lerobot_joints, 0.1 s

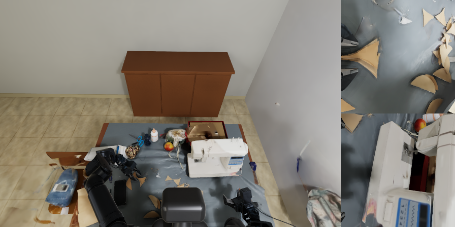R joints 53 -8 -40 -161 -20 53 32, 259 -324 166, 79 22 -57, 27 -96 0, 107. L joints 95 142 26 -52 55 -53 -55, 402 271 21, -31 -56 -77, -87 49 0, 35. Camera -80 44 1269, 65 0 -76, 1 -100 1
{"right_j1.pos": 53.2, "right_j2.pos": -7.9, "right_j3.pos": -40.3, "right_j4.pos": -161.3, "right_j5.pos": -19.9, "right_j6.pos": 52.6, "right_j7.pos": 31.8, "right_grip.pos": 100, "left_j1.pos": 95.1, "left_j2.pos": 142.3, "left_j3.pos": 26.5, "left_j4.pos": -51.9, "left_j5.pos": 54.6, "left_j6.pos": -53.0, "left_j7.pos": -54.8, "left_grip.pos": 33}

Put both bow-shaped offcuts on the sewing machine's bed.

{"right_j1.pos": 53.2, "right_j2.pos": -7.9, "right_j3.pos": -40.3, "right_j4.pos": -161.3, "right_j5.pos": -19.9, "right_j6.pos": 52.6, "right_j7.pos": 31.8, "right_grip.pos": 100, "left_j1.pos": 96.4, "left_j2.pos": 142.7, "left_j3.pos": 26.9, "left_j4.pos": -50.4, "left_j5.pos": 55.0, "left_j6.pos": -53.6, "left_j7.pos": -55.0, "left_grip.pos": 32}
